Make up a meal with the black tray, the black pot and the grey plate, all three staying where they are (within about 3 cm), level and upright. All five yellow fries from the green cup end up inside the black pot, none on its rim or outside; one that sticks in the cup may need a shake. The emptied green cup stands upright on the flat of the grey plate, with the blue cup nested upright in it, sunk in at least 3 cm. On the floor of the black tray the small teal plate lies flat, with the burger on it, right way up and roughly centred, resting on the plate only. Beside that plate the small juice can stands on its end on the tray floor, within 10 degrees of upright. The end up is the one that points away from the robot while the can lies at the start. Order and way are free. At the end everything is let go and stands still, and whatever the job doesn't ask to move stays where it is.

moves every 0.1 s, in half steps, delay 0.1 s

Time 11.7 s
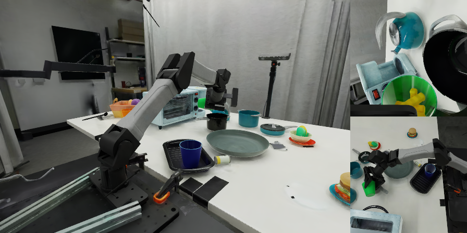C515 R543542488509555583476582448067

R513494490504516564500
R513496490504516564500
R512500489503514565500
R513500490503514565500
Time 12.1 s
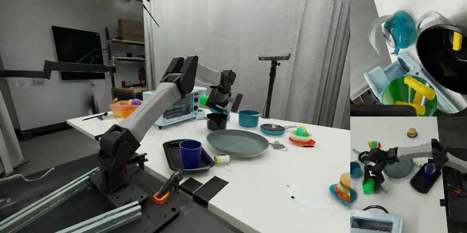C515 R546540487501554584452574454067

R515500489504514564500
R513500487504514561500
R511500491503512549500
R511506491503510544500
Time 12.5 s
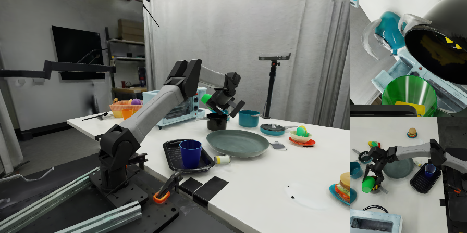C515 R549539486494551586431561460067

R513512490501510543500
R512516492500508537500
R512520492501506527500
R508518494500504518500
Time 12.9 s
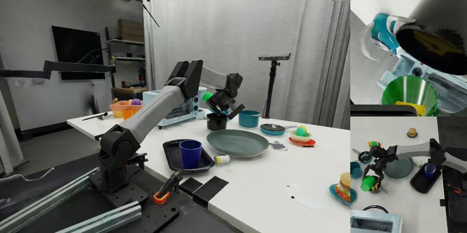C515 R551537485490549587422550463067

R505514494501502511500
R504514495501500508500
R502516494501500508500
R504514495499500507500
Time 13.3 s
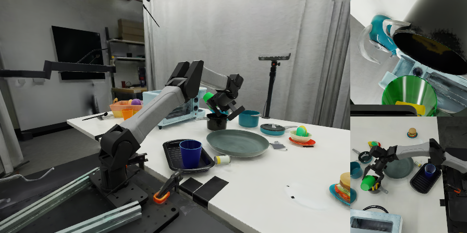C515 R551538485489548587419546464067

R504514495
R503512497
R500504500
hold
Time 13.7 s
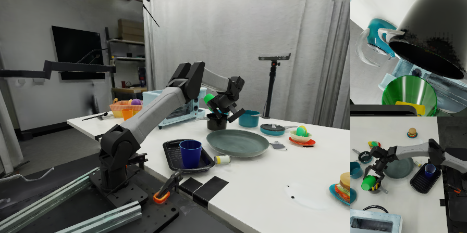C515 R552540484488548587417544465067

R497496500
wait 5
R494468498514490496500
R491440492528482495500
R488416490539474491500
R492400485547472487500
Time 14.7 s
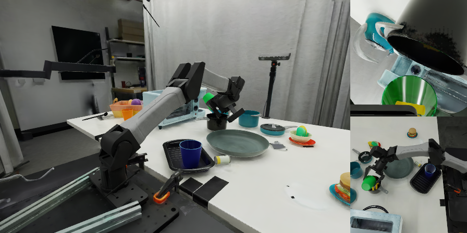C515 R551538484484543589419545463067

R508444484537480487500
R523492482526488488500
R535536483515494492500
R532552487507496495500
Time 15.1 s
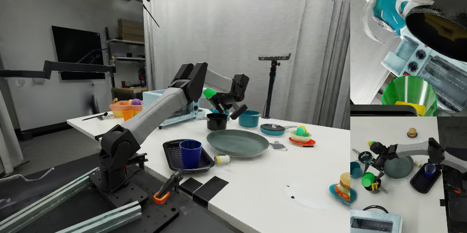C515 R552531481477530593423553464067

R502498501
R469428516502500494500
R480432512505500491500
R493462505506500490500
